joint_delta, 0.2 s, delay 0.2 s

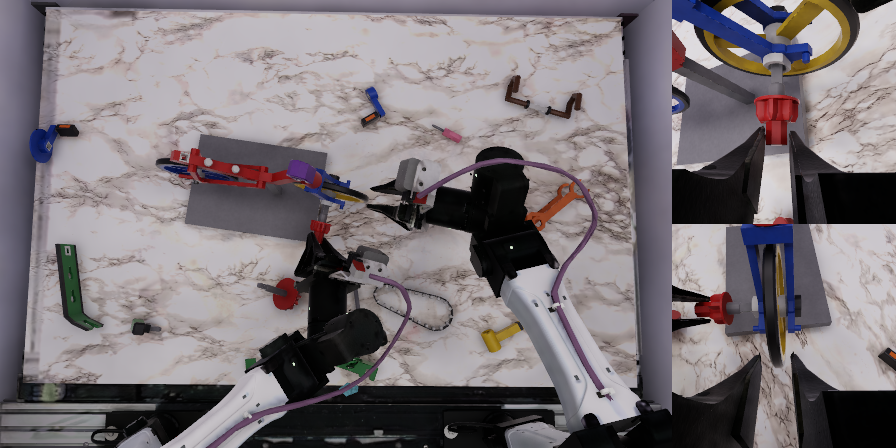R joints 13 103 68 0 -57 -32, 402 -70 149, 24 92 -31, 97 -25 0, 25. L joints -58 101 57 11 -51 1, 335 20 112, 94 -3 -35, -20 -87 -45, 16. Camera 301 0 853, 8 -1 -100, 0 -100 1

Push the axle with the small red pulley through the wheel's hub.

R496484499485491487501 L505500507499516506484
